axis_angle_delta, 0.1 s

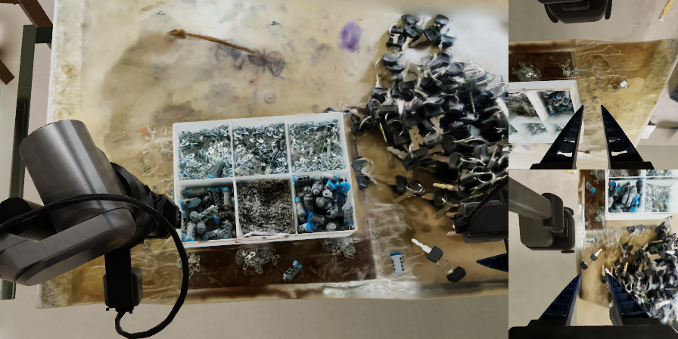R 310 -300 125, -1 26 -97, 100 3 0, 49. L 372 157 78, 8 -4 -100, 2 100 -4, 31. Camera 203 11 830, 30 -2 -95, -6 -100 0

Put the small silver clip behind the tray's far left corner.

right position: 0.0 0.0 0.0; rotation: 0.66 -0.61 0.44 0.1; gripper: 5.0
left position: -0.5 1.7 -0.3; rotation: 0.03 0.15 0.99 9.6; gripper: 3.1
